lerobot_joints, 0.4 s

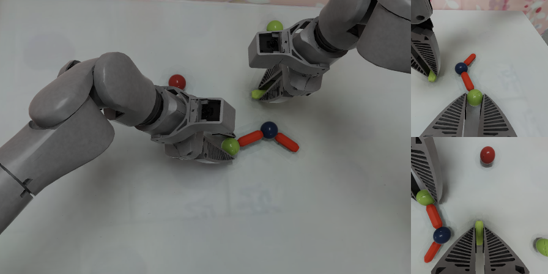R joints 24 -28 -95 -74 20 -44 57, 558 -84 22, 1 16 -99, 100 -6 0, 15. L joints 4 45 67 -92 -14 22 -60, 453 3 26, -9 -58 -81, -99 15 0, 33. Camera 285 132 799, 23 -11 -97, -8 -99 9
{"right_j1.pos": 23.6, "right_j2.pos": -28.0, "right_j3.pos": -94.9, "right_j4.pos": -73.9, "right_j5.pos": 19.8, "right_j6.pos": -43.9, "right_j7.pos": 57.2, "right_grip.pos": 13, "left_j1.pos": 4.5, "left_j2.pos": 44.5, "left_j3.pos": 67.1, "left_j4.pos": -92.4, "left_j5.pos": -13.6, "left_j6.pos": 21.8, "left_j7.pos": -60.5, "left_grip.pos": 27}

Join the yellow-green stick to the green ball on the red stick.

{"right_j1.pos": 26.6, "right_j2.pos": -32.7, "right_j3.pos": -93.8, "right_j4.pos": -83.6, "right_j5.pos": 21.2, "right_j6.pos": -50.9, "right_j7.pos": 57.6, "right_grip.pos": 0, "left_j1.pos": 10.0, "left_j2.pos": 43.3, "left_j3.pos": 63.0, "left_j4.pos": -86.0, "left_j5.pos": -22.1, "left_j6.pos": 16.5, "left_j7.pos": -50.9, "left_grip.pos": 0}
